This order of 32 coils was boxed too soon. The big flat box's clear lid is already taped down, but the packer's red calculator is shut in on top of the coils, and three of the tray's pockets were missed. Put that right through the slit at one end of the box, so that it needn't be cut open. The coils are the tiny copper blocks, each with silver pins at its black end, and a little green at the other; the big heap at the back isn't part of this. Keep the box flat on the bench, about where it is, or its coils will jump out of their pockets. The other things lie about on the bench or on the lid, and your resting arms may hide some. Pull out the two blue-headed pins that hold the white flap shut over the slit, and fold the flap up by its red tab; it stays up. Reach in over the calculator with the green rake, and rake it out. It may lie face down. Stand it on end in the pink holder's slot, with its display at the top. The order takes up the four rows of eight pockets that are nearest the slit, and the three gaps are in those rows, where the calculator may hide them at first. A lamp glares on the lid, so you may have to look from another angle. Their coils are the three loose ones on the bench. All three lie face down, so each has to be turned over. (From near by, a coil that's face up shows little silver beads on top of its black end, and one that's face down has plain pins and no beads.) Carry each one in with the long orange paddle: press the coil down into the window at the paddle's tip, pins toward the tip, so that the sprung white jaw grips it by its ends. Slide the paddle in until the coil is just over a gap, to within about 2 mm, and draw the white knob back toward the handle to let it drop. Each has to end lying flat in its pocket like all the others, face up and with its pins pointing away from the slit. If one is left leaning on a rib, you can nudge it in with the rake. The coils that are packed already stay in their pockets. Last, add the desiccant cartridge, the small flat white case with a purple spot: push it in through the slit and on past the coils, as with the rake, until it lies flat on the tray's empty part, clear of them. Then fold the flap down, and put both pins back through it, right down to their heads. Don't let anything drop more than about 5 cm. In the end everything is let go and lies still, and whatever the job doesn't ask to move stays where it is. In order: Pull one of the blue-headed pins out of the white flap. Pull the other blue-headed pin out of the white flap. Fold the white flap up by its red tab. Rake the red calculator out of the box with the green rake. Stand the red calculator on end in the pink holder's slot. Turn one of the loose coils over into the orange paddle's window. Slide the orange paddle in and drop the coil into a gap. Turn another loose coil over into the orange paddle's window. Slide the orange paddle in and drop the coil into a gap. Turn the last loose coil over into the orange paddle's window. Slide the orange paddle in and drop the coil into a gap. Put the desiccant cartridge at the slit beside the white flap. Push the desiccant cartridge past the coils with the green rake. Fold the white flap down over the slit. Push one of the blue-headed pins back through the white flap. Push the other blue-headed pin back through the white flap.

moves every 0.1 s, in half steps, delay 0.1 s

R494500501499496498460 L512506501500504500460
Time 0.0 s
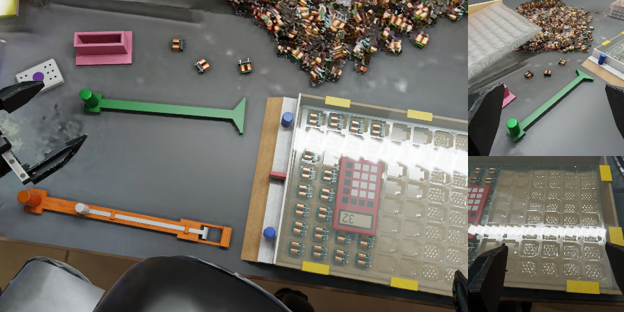C577 R578651250504558582600504492080e541636188 L449631296573527563566499425080e433639231

R486502502497492499460 L521510503500506500460
R482502504497488497474 L528514505501508502475
R478500505497486497493 L530514504500510504494e491492491
R480498505498486495500 L532514503500512504500e487488491
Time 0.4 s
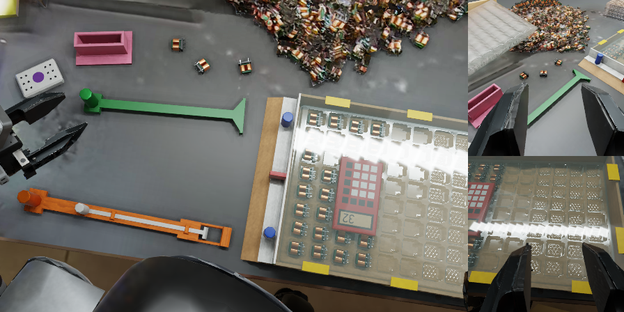C577 R576651250501559581600504496041e541635188 L452633297574527561564499423041e434639231

R480498505498488496500 L536512501501514502500
R480498505498488496500 L537512503502512499500
R480498505497488497500 L532512503500510500500
R480500505496488495500 L530514504501510502500
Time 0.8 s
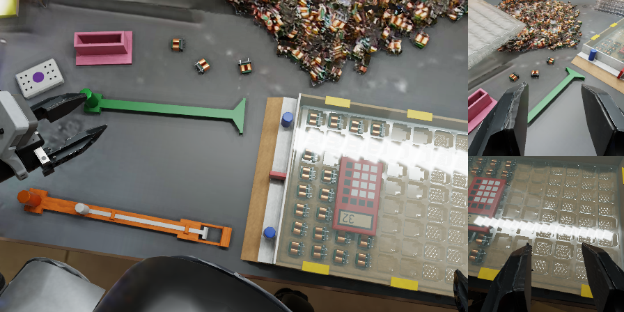C577 R573651251496559580600503503040e541635187 L458635297578529555558499419041e432638230

R480500505496488495500 L530512504501510502500
R479502503497486497500 L533512505501510502500e496498506
R479500503497486497500 L531514506501510502500e494498507
R479500503498486496500 L533514505501512502500
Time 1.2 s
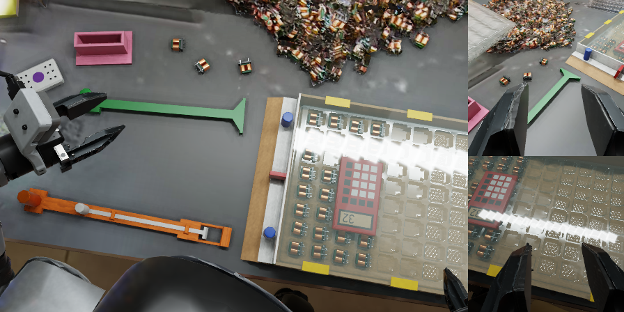C577 R569652252492561579600501509040e541635187 L463638298581530551554499416041e433639231

R479500503498488496500 L532514503501512502500
R480500505498488495500 L532514503501510502500
R480500505496488495500 L530512504501510502500
R480500505497486497500 L530512504501510502500
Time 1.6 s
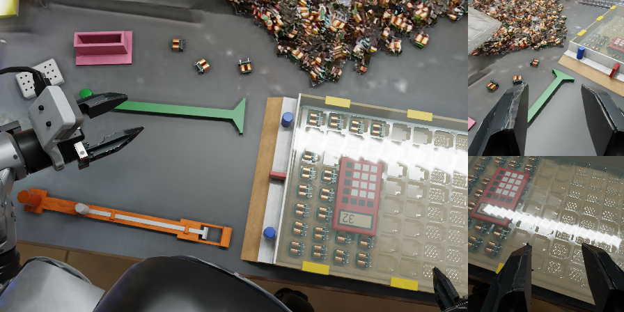C577 R566652253488562577599500516040e541634186 L468641298584530546548499412041e433639233

R479500503497488497500 L530514504501510502500
R479500503497488497500 L531514506501510502500
R479498503497488497500 L533512505501510502500
R479500503497486497500 L533512505502512504500
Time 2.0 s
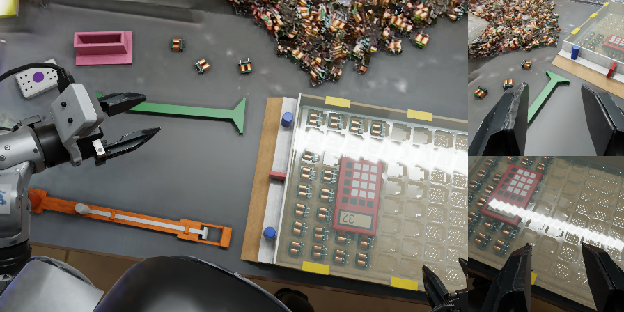C577 R563652253483564575597499523040e542634186 L473643299586531541543499410041e434640235

R480500505497486497500 L532514503502512504500
R480500505498486496500 L533514505501512502500
R480500505498488496500 L530512504501510502500
R480500505498488496500 L530510504501510502500
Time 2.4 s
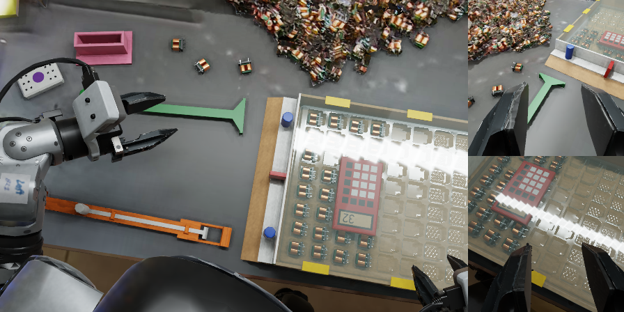C577 R559652254478566572595498530040e543633186 L479646300588533535537499407041e434641238

R480500505497488497500 L530510504501510502500
R480500505497488497500e514488496 L533512505503510501500
R480498505498488496500e514488496 L533512505503510501500
R477498504499486498500 L533512505503512501500
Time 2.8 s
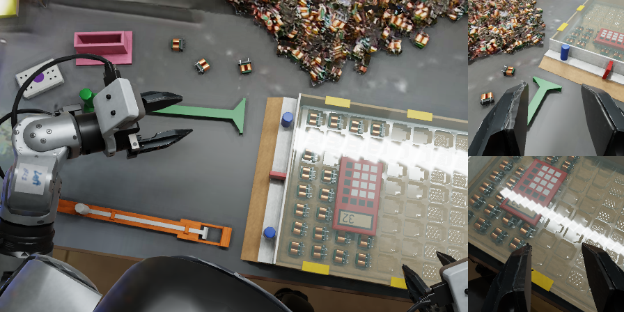C577 R557653254475568569593497537040e544632186 L484649300589534530532499405041e436642241

R476500504499488498500 L535512504501512502500
R477500504497486499500 L535512504501512502500
R478498505497488499500 L532510503501510502500
R480500505497488499500 L530510504503510501500
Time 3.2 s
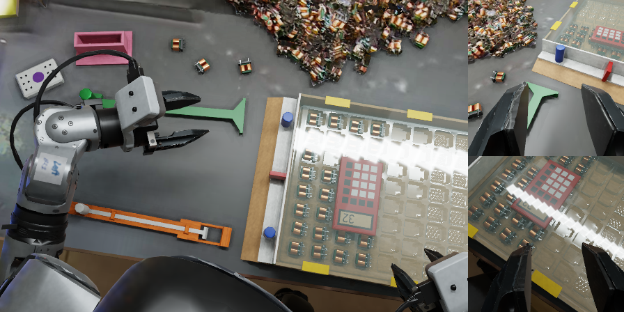C577 R553653255471569567590496543040e546631186 L489652301591535524526498404041e437643245

R478500505497488497500 L533510505503510501500
R480500505498488496500 L533510505503512501500
R480498505498488496500 L533508505503512501500
R482500504498488496500 L533510505503512501500
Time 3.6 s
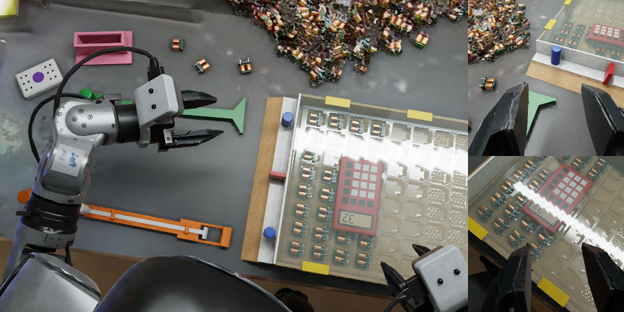C577 R550653256467570563587496549040e547630187 L494655302592535519521498402041e439643248

R480498505498488496500 L535510504503512501500
R480500505497488497500 L535510504503512501500
R482500504497488497500 L532508503503510501500
R482500504497488497500 L533506505503510501500
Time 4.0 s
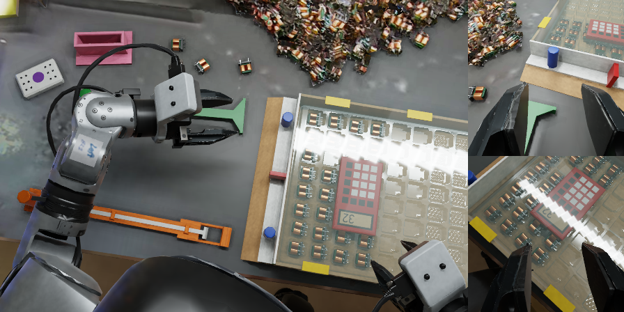C577 R546653257464571560583495555040e549630188 L499658302592537513515498401041e442644252

R482502504497488497500 L535506504503512501500
R482500504497488497500 L537508505502512499500
R481500502497488497500 L537508503502512499500
R481500502498488496500 L535508504502512499500
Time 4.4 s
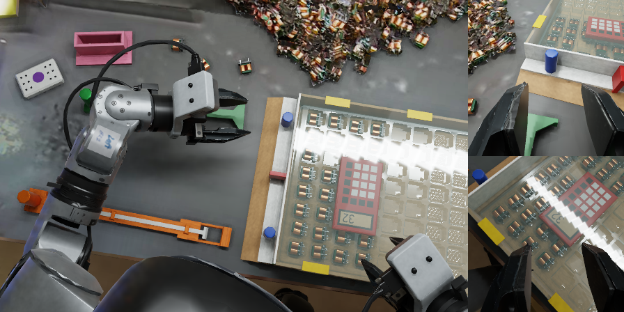C577 R543654257461573556579496561040e551630190 L504660303592538508510498400041e445644255

R482502504498488496500 L535506504503512501500
R482500504498488496500 L537506505503512501500
R483500506497490497500 L537506503504512498500
R477500504497486497500 L525500502504508498500
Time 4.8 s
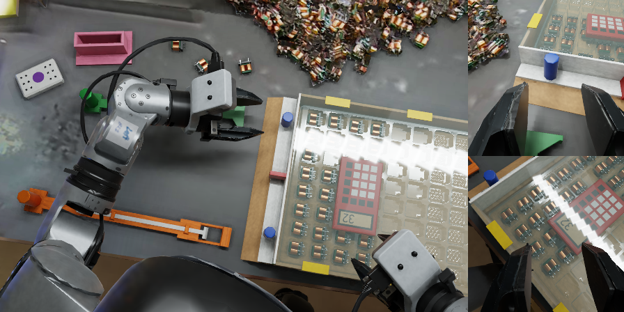C577 R540654258458574552575495566040e552629191 L509663304592539503504498400041e448644259

R471502504496482495500 L514494502504504498500
R467502504496480495500 L510488502
R466504507494480496500 L510486502
R475504503494484496500 L510486502
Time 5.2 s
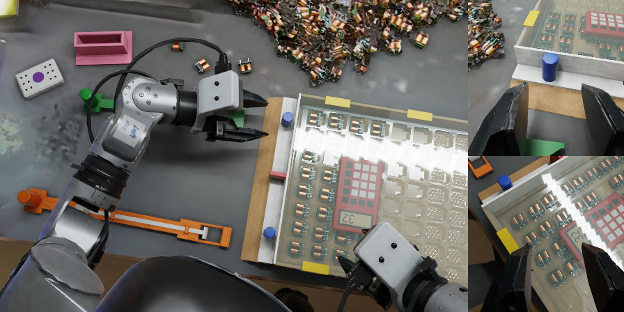C577 R535654259454576546567495574040e555629195 L510665304592540501502497400041e449644260

R475504503494484496500 L510486502503504497500
R473504503496482495500 L510486502505504496500
R468502506496480495500 L510486502505502496500
R467504504493480494500 L511484504505502496500
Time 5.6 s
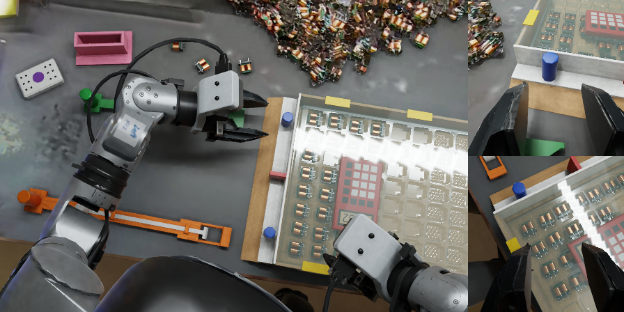C577 R530655260451578539558496581040e557628200 L510665304592540501502497400041e449644260

R475504503494486496500e516488530 L510484502
R477504502496486495500 L508484503
R474504501495484498500 L508484503
R471502504495484498500 L508484503
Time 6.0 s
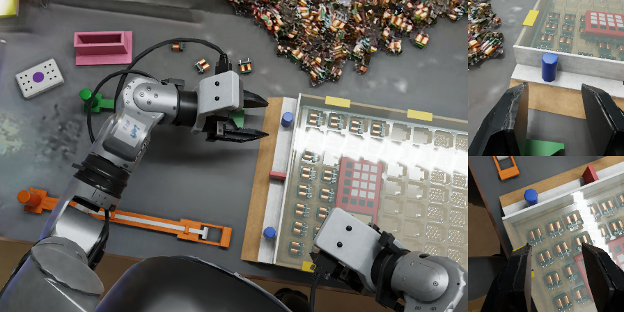C577 R525655261451581531550497587040e559627206 L511665304592540501502497400041e449644260

R473502503496486500500 L508484503
R477502502496488500500 L508484503
R481502502497488499500 L509484505
R484500503497492499500 L508484503
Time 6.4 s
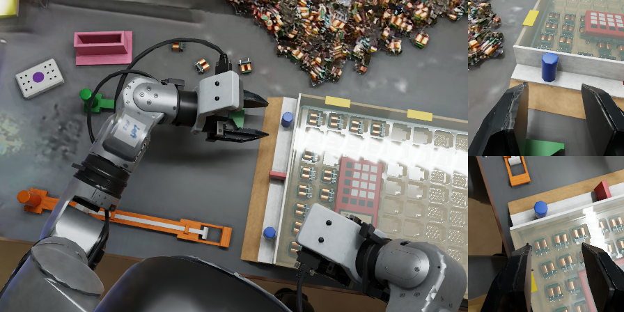C577 R521655261449582525542498591040e560626211 L511665304592540501502497400041e449644260

R486500504497492499500 L508484503
R487500506497492499500 L508484503
R490500507499492498500 L508484503
R490500507499494498500 L508484503
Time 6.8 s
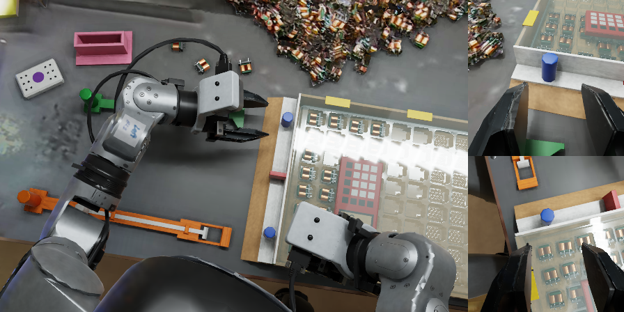C577 R518656261448583521537500593040e560626214 L511665304592540501502497400041e449644260

R490498507499494498500 L508488503
R490498507499494498500 L505490502
R490500507499494498500 L504494500
R491500509499494498500 L503494501
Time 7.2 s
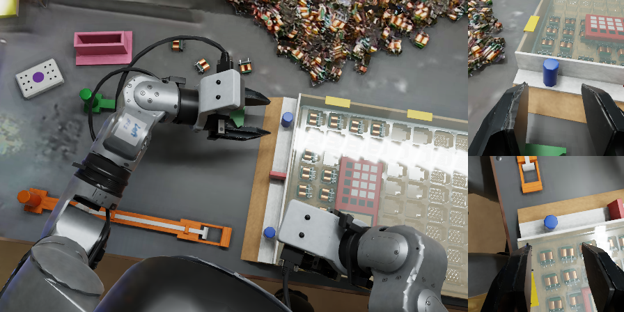C577 R516656261448584517533500595040e560626217 L511663304592539501501499400041e449643260

R491498509499494498500 L503496501
R491498509499494498500 L503496501
R490498507499494498500 L503496501
R490498507 L503496501
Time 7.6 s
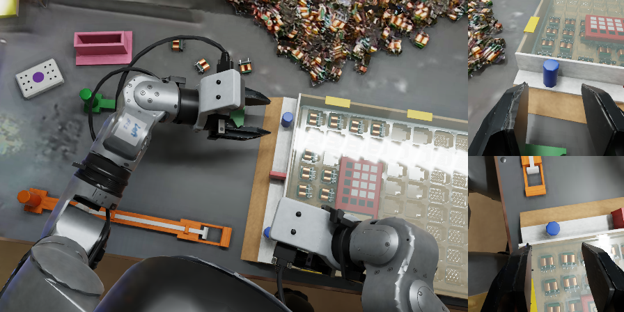C577 R514656262448584514528502596040e559625220 L511663304592539501501499400041e449643260

R493498508501496497500 L503496501
R497498508e504490514
R499496507
R499496503
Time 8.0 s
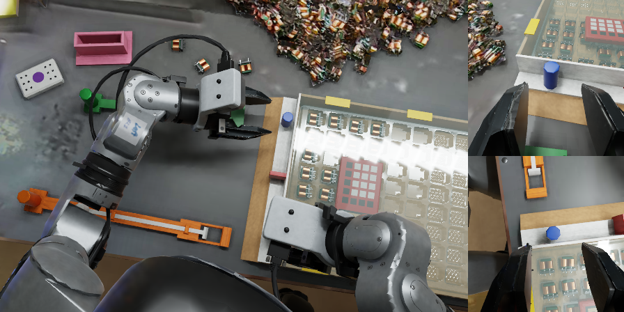C577 R513657262449585513526501597040e559625222 L511663304592538501501499400041e449643261

R499496503
R500496504
R500496504
R500496504
R500496504
R500496504
R500496504
R500496504
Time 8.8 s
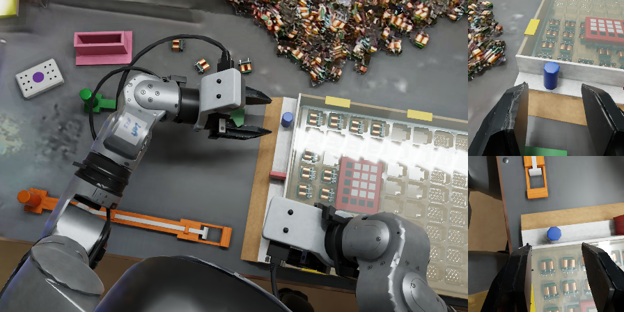C577 R513657262449585512526502597040e559624222 L512663304592538501501499400041e449643261

R502496504
R501498502
hold
R497506503500500500489 L507504501500500500489
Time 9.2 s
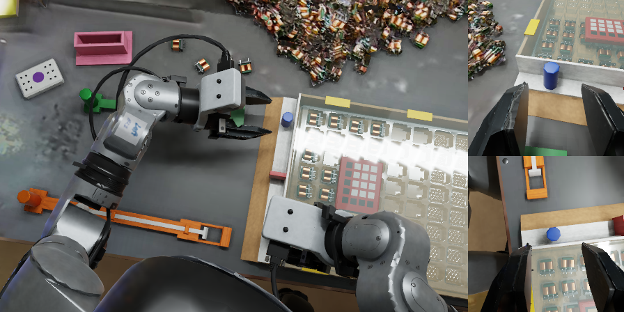C577 R513656262449585512526501597040e559624222 L512663304592538501501499400041e450643261

R495514502500500500489 L512506501500500500489
R493520503500500500494 L516508501501500502494
R492520501 L513510500
R495518504 L512512501
